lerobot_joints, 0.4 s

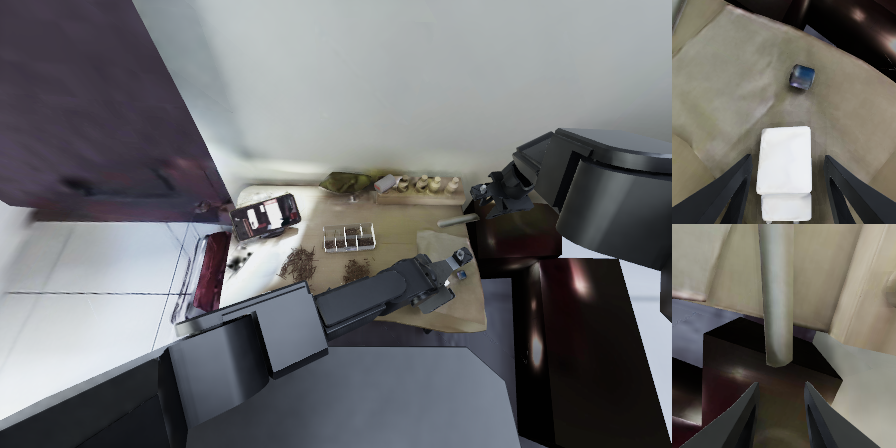R joints -55 15 90 -1 34 45 -45, 620 -354 25, 1 18 -98, 98 21 5, 35. L joints 23 5 -71 59 21 0 -38, 431 -192 18, 25 -51 -82, -89 -45 1, 55. Torso joints 264. Base. Camera 220 23 657, 49 0 -87, 1 -100 0
{"right_j1.pos": -55.5, "right_j2.pos": 14.7, "right_j3.pos": 89.8, "right_j4.pos": -0.7, "right_j5.pos": 33.8, "right_j6.pos": 44.6, "right_j7.pos": -44.9, "right_grip.pos": 35, "left_j1.pos": 22.9, "left_j2.pos": 5.2, "left_j3.pos": -71.1, "left_j4.pos": 59.5, "left_j5.pos": 21.5, "left_j6.pos": 0.4, "left_j7.pos": -38.4, "left_grip.pos": 55, "t1.pos": 263.5, "forward.pos": 0.0, "left.pos": 0.0, "turn_left.pos": 0.0}

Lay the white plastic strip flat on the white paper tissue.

{"right_j1.pos": -55.5, "right_j2.pos": 14.7, "right_j3.pos": 90.0, "right_j4.pos": -0.6, "right_j5.pos": 33.8, "right_j6.pos": 44.6, "right_j7.pos": -45.0, "right_grip.pos": 36, "left_j1.pos": 23.0, "left_j2.pos": 4.6, "left_j3.pos": -71.1, "left_j4.pos": 62.6, "left_j5.pos": 21.5, "left_j6.pos": 1.0, "left_j7.pos": -40.7, "left_grip.pos": 56, "t1.pos": 269.5, "forward.pos": 0.0, "left.pos": 0.0, "turn_left.pos": 0.0}
